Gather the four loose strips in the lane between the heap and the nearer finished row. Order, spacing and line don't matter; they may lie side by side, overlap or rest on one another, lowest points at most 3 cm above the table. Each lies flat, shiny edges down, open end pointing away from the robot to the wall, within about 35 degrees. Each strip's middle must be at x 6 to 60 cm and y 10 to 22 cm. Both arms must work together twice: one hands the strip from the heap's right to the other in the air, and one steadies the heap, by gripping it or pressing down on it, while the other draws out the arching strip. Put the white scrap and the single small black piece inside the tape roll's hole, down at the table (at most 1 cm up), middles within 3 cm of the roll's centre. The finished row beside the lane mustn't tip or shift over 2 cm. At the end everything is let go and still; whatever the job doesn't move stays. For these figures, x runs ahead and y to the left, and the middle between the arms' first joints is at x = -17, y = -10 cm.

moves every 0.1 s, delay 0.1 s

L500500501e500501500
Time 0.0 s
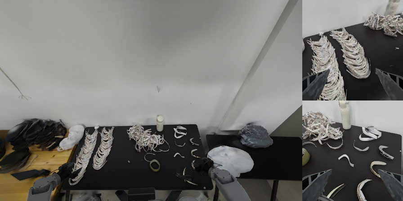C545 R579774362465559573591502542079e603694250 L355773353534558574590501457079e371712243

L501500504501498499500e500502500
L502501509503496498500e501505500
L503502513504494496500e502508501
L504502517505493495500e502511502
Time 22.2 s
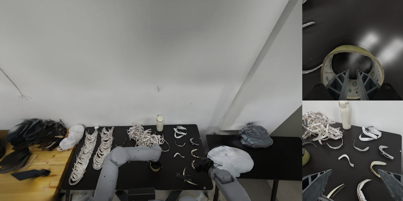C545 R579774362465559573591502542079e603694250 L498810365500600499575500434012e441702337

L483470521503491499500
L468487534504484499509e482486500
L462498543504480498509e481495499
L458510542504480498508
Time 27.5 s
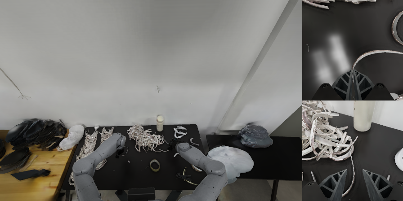C545 R534805415463568563586500551026e585714318 L424806386493600495513506599001e396715323

L475515502499472501499
L485522501499484500499
L494526500499495500499e510524497
L500523499e510523497
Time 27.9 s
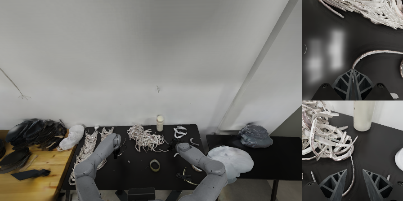C545 R534805415463568563586500551026e585715318 L417812387493599493489506599001e397720321

L504518497
L503510499500500499519
L501505500500500500519
L500502500500500500514e502508497
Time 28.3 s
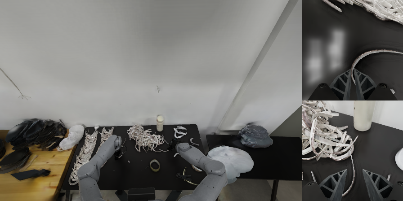C545 R534806415463568563586500551026e585715318 L417818387494599492489507599017e400726321

Le501508497
L503502499
L502501500
hold
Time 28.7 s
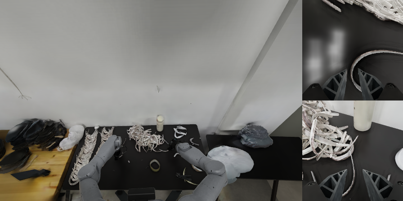C545 R534806415463568563586500551026e585715318 L417818387494599492489507599019e400727320

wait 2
L502483499
L504465499
L515468499503515500500
L526482494504530500500
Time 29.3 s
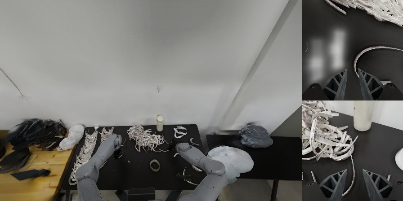C545 R534806415463568563586500551026e585715318 L419811386493599492493507599019e398725320

L534496485503537499500
L535501485503537499500e495503494
L536503484503537500500e497503496
L539505482503538499500
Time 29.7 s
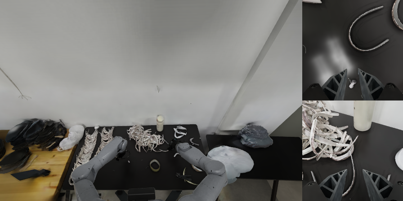C545 R534806415463568563586500551026e585715318 L432808381492600501542503591019e394724318

L530503486502530500500
L521502489501522500500
L512500496501511500500
L505500499501503500500
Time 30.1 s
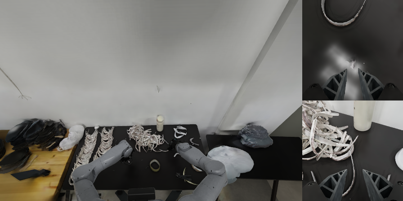C545 R534806415463568563586500551026e585715318 L443810376494600506573501568019e394724317

hold
hold
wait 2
R496513506500497500500 L497510502500502500500
R491527513500495500500 L493520504500505500500
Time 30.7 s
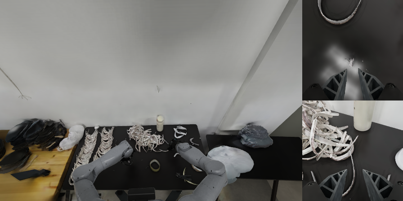C545 R534806415462568562585500552026e584715319 L443810377494600507575500567019e395724318

R491532512500497500500 L494524501499504500500
R491530507 L497522499
R495519503 L500515499
R496510501 L500510498
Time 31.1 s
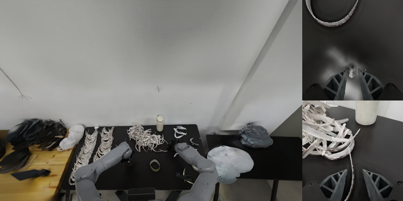C545 R532817419460568561584500555026e576722323 L442818378494600507577500564019e396726318

R498503501500499500474 L500504499500500500481
R499501501500499500474 L500502499500500500481e500496502
R500500501500500499487 L500501499500500500492e500496502
L500501499499500500493
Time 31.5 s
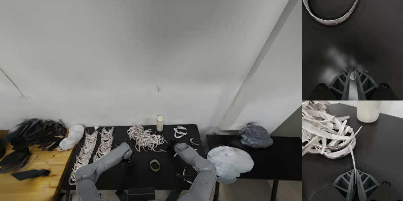C545 R531818420459568561583501555002e574724324 L442819378495600507577500564008e397727318

L500501499499500500493
hold
R509496497 L500486499
R518493494 L500471499
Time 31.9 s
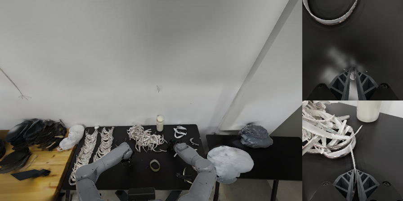C545 R531818419460569561583500555002e575723323 L442819377494600506577500564008e396726318

R520482496 L500461502
R514473498 L500461503
R508464501 L500476502
R507461501 L500491502
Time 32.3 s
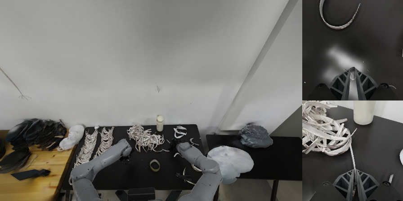C545 R536810417460569560583500556002e581718321 L442805378495600507577500564008e393721318

R505474502 Le499494502
R503489503 Le499494502
hold
hold
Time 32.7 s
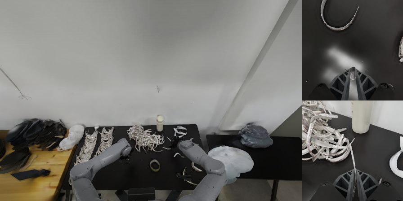C545 R537803417460569561583500555002e584714319 L442805377494600506577500564008e393719319

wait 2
L521497494499509500493
L543494488498518499493
L557493485498523499493
L556493485498523499493
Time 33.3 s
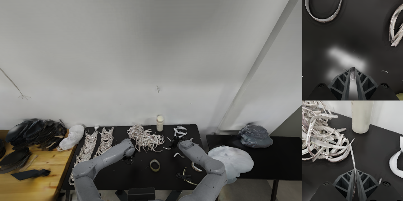C545 R537803418460569561583500555002e584714319 L452803374496600505586501551008e397719322

L556494487498523499493
L556495488498523499493e535493521
L555498490498521500493e539492521
L554498493498521500493
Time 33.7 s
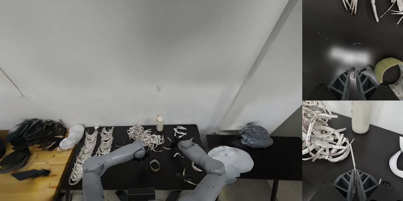C545 R537803418460569561583500555002e584714319 L477801369499600503598501518008e411718329

L554500494498521500493
L553501495498520499493
L540512496499513499493
L525522498500507500493
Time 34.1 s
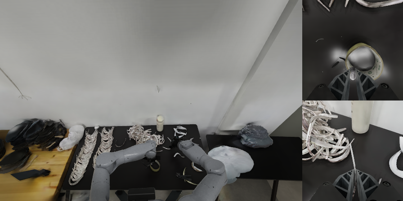C545 R537803418460569561583500555002e584714319 L497802367501600501600499492008e426719334

L511531496499503501493
L506533496e516511498
L502528497e510508498
L500520499
